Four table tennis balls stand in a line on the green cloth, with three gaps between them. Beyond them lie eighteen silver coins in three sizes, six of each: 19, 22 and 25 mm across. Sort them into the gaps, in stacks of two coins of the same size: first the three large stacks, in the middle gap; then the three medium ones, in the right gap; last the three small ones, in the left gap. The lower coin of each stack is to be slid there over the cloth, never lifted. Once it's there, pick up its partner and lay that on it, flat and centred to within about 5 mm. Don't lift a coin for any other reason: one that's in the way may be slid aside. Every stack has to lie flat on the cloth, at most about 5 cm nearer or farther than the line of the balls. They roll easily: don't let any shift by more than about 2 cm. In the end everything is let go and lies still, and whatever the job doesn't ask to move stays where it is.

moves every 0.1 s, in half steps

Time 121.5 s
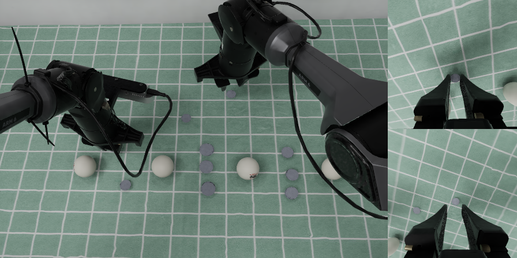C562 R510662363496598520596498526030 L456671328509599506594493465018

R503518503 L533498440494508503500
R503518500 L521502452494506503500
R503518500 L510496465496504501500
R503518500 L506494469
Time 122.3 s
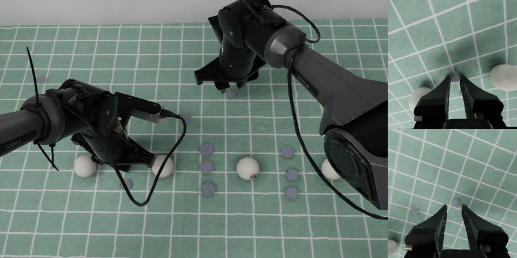C562 R510664363496598520596498527030 L460671320509599504592493461019

R503514500 L506500477
R504512501 L502500482
R501510501 L499500484
R500510500 L499498487
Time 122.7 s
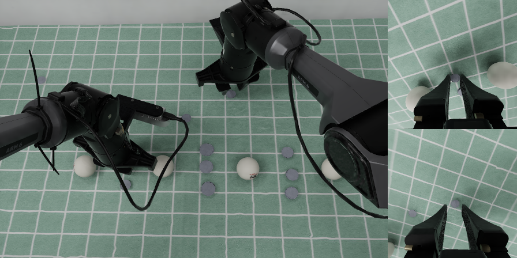C562 R511666363496598519596499526030 L461671319509599504592493460019

R500500500 L500500500500500500500
R500500500
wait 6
R501510501
R504520501
R504530501
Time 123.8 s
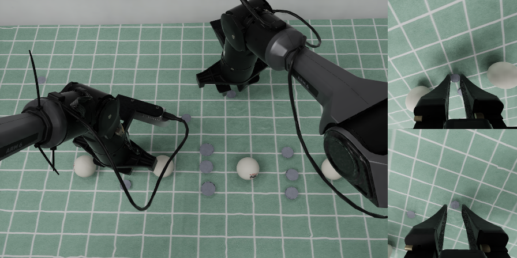C562 R511668363496598519596499526030 L461671319509599504592493460019

R503534500
R501528499
R500522500
R500512500
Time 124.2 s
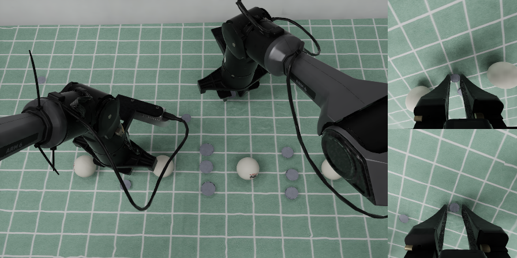C562 R511672363496598519596499526030 L461671319509599504592493460019

R500506500
R500506500
R501506499
R501506499
R501506499
R501506499
R501506499
R501506499499500499482 L500500500500500500514
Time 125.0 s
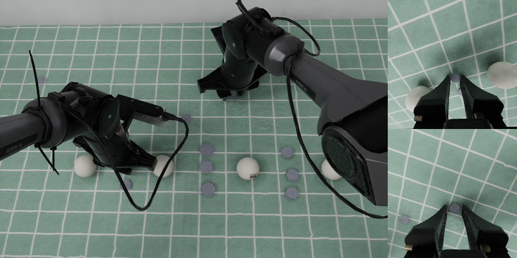C562 R511672363495598520596499526025 L461671319509599504592493460021

R501506499499500499482 L500500500500500500510
R503504497499500499491
R503504497499500499493
R503504497499500499493
R503504497499500499493
R503506497499500499504 L500486500
R503506497 L500472500
